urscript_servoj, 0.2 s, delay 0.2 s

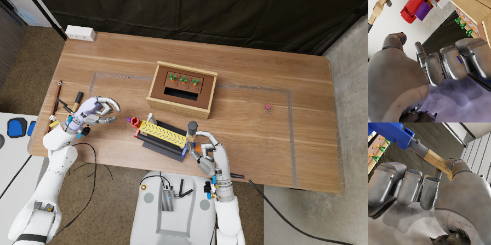R joints -87 -4 -7 -127 -9 11 5, 443 -58 299, 40 92 3, -91 40 10, 14, tips -59 -149 227, -57 -173 229, -30 -142 132, -10 -145 128, 10 -152 121. L joints 31 35 28 -40 -60 -53 -63, 527 214 232, -25 -97 -1, 97 -25 3, 21, tips -54 157 214, -53 187 215, -24 158 120, -4 160 116, 15 166 107. Camera 337 -46 882, 26 2 -96, 8 -100 0
servoj([-1.5238, -0.0749, -0.1163, -2.2216, -0.1534, 0.1834, 0.0823]) # right
rq_move(218) # right
set_thumb([-0.059, -0.149, 0.227]) # right
set_index([-0.057, -0.173, 0.229]) # right
set_middle([-0.030, -0.142, 0.132]) # right
set_ring([-0.010, -0.145, 0.128]) # right
set_little([0.010, -0.152, 0.121]) # right
servoj([0.5481, 0.6135, 0.4845, -0.6943, -1.0459, -0.9261, -1.0947]) # left
rq_move(199) # left
set_thumb([-0.054, 0.157, 0.214]) # left
set_index([-0.053, 0.187, 0.215]) # left
set_middle([-0.024, 0.158, 0.120]) # left
set_ring([-0.004, 0.160, 0.116]) # left
set_little([0.015, 0.166, 0.107]) # left

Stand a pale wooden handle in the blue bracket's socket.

servoj([-1.5222, -0.0755, -0.1186, -2.1664, -0.1598, 0.2443, 0.0616]) # right
rq_move(255) # right
set_ring([-0.009, -0.145, 0.128]) # right
servoj([0.5456, 0.6178, 0.4971, -0.6939, -1.0561, -0.9299, -1.0921]) # left
rq_move(194) # left
